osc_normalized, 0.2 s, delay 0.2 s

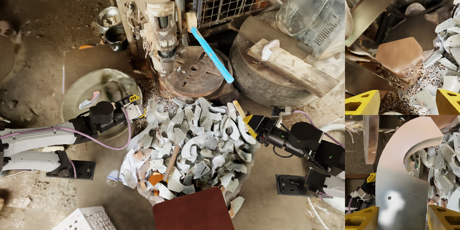R 179 -218 373, 56 75 -36, -8 -38 -92, 38. L 258 192 313, 68 -62 -38, -71 -46 -53, 49. Camera -81 0 1021, 39 7 -92, 7 -100 -4

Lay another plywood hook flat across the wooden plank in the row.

[0.263, -0.172, -0.021, -0.251, -0.064, -0.125, 1.00, 0.156, 0.175, -0.123, 0.130, 0.293, 0.181, -0.03]
